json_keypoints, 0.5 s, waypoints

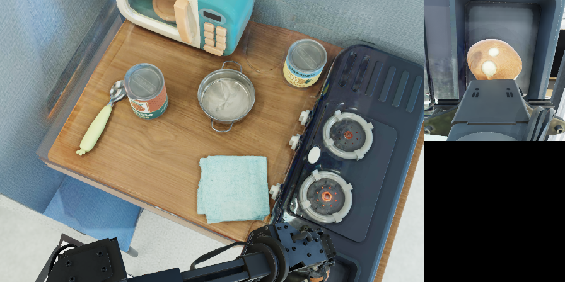R 206 -195 48, -1 -1 -100, -99 -10 1, 17. Camera 103 -118 771, 29 15 -94, 44 -90 0
{"arm": {"points": [206.4, -194.2, 168.2, 224.1, -193.5, 48.1, 187.4, -197.4, 48.3]}}

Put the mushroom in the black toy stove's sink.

{"arm": {"points": [204.3, -195.4, 152.3, 215.3, -195.3, 32.3, 192.1, -197.7, 32.4]}}
